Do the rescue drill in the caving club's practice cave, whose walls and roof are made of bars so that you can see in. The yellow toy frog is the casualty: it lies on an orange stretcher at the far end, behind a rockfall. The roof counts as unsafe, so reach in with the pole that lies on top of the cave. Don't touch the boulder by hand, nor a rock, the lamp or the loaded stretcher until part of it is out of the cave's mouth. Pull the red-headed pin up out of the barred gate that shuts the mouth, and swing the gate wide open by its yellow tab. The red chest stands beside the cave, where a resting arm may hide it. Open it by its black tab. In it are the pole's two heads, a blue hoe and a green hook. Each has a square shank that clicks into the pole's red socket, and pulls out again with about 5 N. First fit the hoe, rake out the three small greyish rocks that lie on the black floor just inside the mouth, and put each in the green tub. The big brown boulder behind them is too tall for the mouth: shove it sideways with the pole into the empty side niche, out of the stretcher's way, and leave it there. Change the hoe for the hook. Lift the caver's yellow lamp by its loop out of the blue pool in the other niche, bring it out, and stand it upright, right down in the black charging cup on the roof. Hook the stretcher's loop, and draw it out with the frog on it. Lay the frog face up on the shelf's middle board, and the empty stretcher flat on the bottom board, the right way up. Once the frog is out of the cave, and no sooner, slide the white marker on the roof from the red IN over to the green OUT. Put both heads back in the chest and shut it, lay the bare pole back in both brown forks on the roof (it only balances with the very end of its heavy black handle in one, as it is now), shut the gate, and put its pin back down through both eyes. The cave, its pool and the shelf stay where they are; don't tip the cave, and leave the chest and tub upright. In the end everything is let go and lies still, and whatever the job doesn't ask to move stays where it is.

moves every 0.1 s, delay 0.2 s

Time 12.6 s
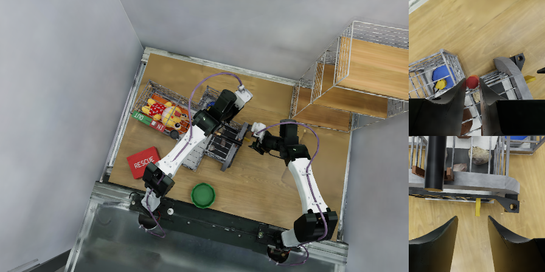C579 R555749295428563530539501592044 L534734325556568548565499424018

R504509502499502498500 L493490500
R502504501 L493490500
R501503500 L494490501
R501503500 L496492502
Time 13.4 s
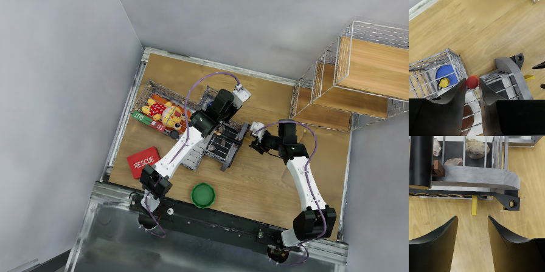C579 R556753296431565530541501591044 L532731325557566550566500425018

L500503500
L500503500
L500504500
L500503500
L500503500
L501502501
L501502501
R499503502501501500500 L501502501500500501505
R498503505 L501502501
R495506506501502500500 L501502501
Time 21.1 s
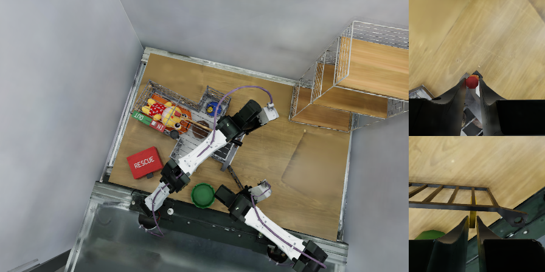C579 R545759231536591521557496418010 L559742312568569527537500407018

R502494502502499499520 L500485499502500496500
R508499499501499497500 L500482499502500496500
R510500499501500497500 L500481500502499496500
R510500499501500497500 L500480499502500496500
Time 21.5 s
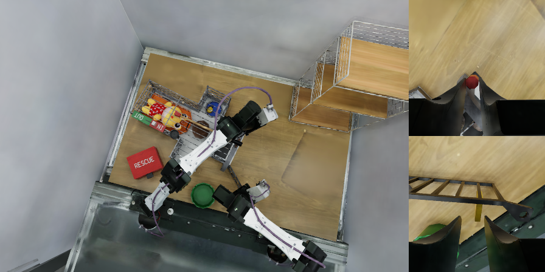C579 R542757232533592522557499418034 L559745312567569526536499407018

R510500499501500497500 L500479499502500496500
R510500499501500497500 L500479499502499496500
R510500499501500496500 L500479499502500496500
R510500499501500497500 L500479499502500496500
R510500499501500497500 L500479500502499496500
R512493497499495495500 L500479499502500496500
R515485495498491494500 L500479499502500496500
R515478496499488494500 L500479499502500496500
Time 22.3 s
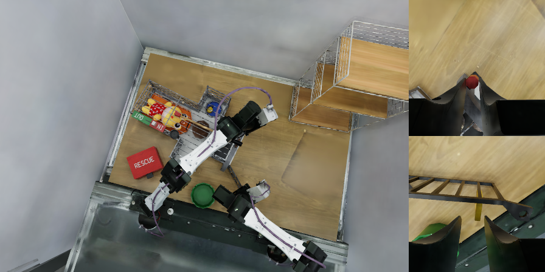C579 R541757232533592522557499418034 L559745312567569526536499407018

R512474499500489496500 L501479498502500496500
R510474501501490497500 L501479498502500496500
R510480501501492496500 L500480499502500496500
R509485502501493495500 L500480499502499496500
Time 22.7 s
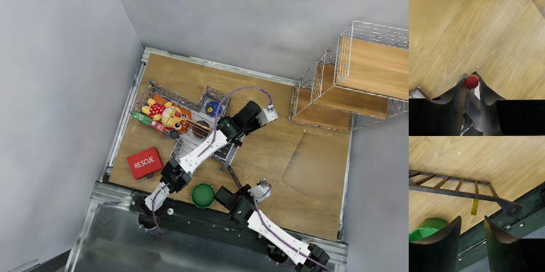C579 R543753231532592523563498422034 L559745312567569526536499407018

R509487503502494495500 L500480499502500496500
R507488504502494495500 L500480499502500496500
R507488504503494496500 L500480500502499496500
R506488505503495496500 L500480499502500496500
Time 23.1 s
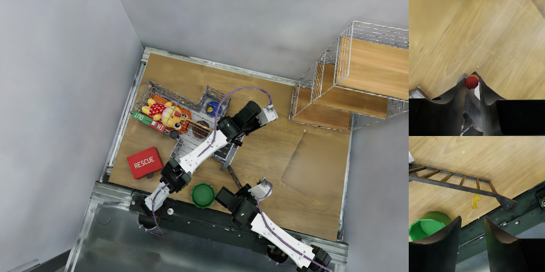C579 R542748231529592525567499426034 L559745312567569526536499407018

R506489505503495496500 L500480499502500496500
R507490504503496496500 L500480499502500496500
R508493504503497495500 L500480499502500496500
R509496503503498495500 L500480499502500496500
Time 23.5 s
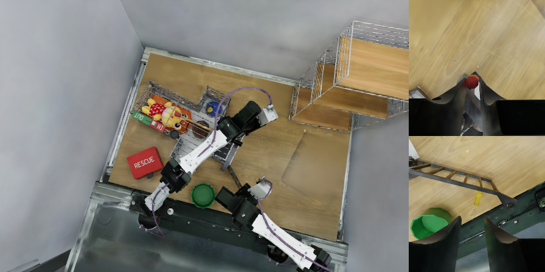C579 R541745232527592526570499429034 L559745312567569526536499407018

R509496503503498495500 L500481499502500497500
R508496504503499496500 L501486499501500497500
R508496504503499496500 L501495499
R508496504503499496500 L502502500
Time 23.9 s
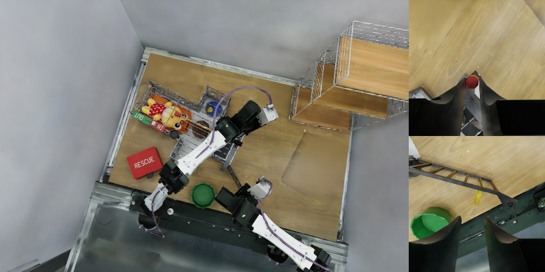C579 R541744231528592527571499430034 L559741312569567527536500407018

R508496504503499496500 L502504500
R508496504503499496500 L502504500
R507497503503499496500 L502504500
R505497502502499497500 L502504500
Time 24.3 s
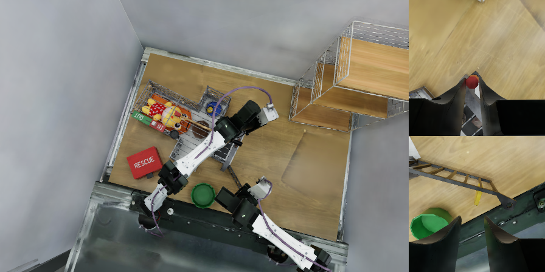C579 R542744232528592527571499430034 L559739312570566528536501407018

R503498501 L502504500
R502499501 L502504500
L502504500
L502504500
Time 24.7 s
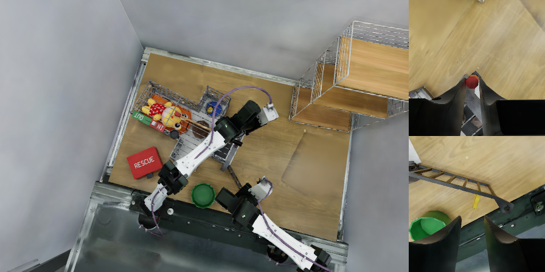C579 R543744232531591529572498430034 L559739312570566528536501407018

L502504500
L502504500
L501504500
L502504500
L501504500
L501504500
L501504500
L501504500
L501504500
L501504500
L501504500
L501504500
L501504500
L500504500
L500504500
L501504500
L501504501
L500504501
L501504500
L500504501
L500504501
L500504501
L500504500
L500504501
L500504501
L500504501
L500504501
L500504501
L500504501
L500504501
L500504501
L500504501
L500504501
L500504501
L500504501
R499501507502493501500 L500506501
R498502514504486501500 L500507502
R499498520506479501500 L500508502
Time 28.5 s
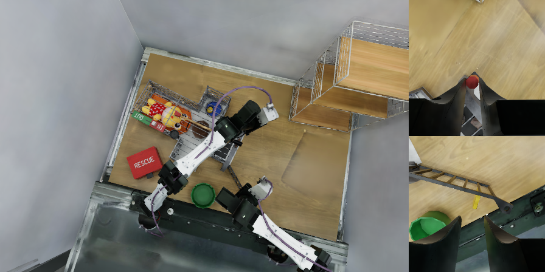C579 R544743232531590530572498431034 L559739312570566527536500407018

R500494524507475502500 L500510502
R501491526508473502500 L500512501
R502491525508472502500 L499515501
R500491524508471502500 L499517501500500501500
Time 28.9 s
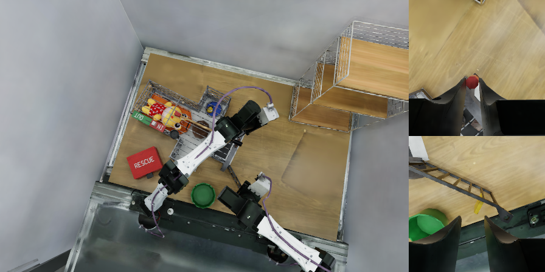C579 R545743236525590537583500444034 L560740312571565527536500407018

R498492523507470503500 L499519501
R496492522507469503500 L497520500
R495491522506469504500 L493523496499499503500
R493491521507468505500 L489522495497499505500
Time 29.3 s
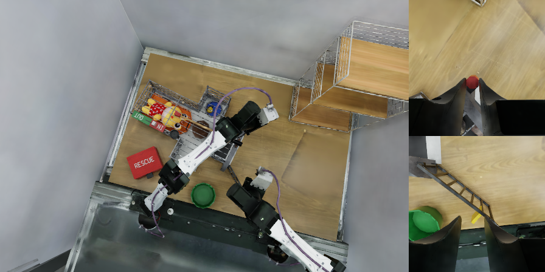C579 R548740241514587547594503466034 L561742313573563528535500406018

R493490522507468505500 L489513493497499505500
R492491521507468505500 L491506493497499505500
R491489521507468505500 L491505492498499505500
R490489521508467506500 L491505492498499505500
